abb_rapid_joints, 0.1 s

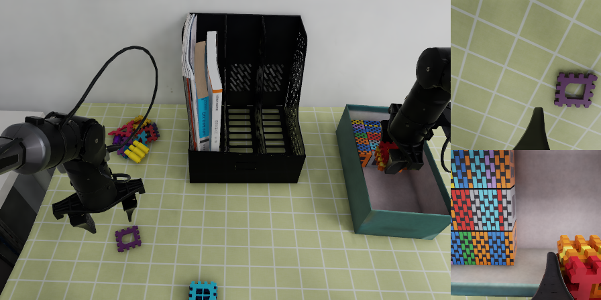R joints 1 106 -80 0 68 95, 362 -294 119, 2 -1 -100, -100 6 -2, 47. L joints -15 91 -49 -1 55 -36, 242 240 76, -3 1 -100, 39 -92 -2, 57. Camera -55 34 629, 65 -1 -76, 1 -100 1
T_ROB_R: MoveAbsJ [1.1,105.7,-79.7,-0.1,67.6,94.6], vmax, fine, tool0;
T_ROB_R: g_MoveTo 47.1;
T_ROB_L: MoveAbsJ [-14.6,91.3,-48.6,-1.2,54.6,-35.7], vmax, fine, tool0;
T_ROB_L: g_MoveTo 56.7;

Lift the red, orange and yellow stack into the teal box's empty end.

T_ROB_R: MoveAbsJ [1.1,110.4,-76.2,-0.1,62.1,94.6], vmax, fine, tool0;
T_ROB_R: g_MoveTo 30.0;
T_ROB_L: g_MoveTo 56.1;
